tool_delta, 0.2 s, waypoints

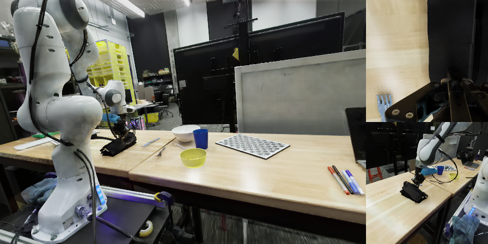R -401 298 1002, -13 99 8, -87 -15 46, 1. Camera 358, -3 22 97, 99 12 0

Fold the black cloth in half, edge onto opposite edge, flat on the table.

R498505506502501500499
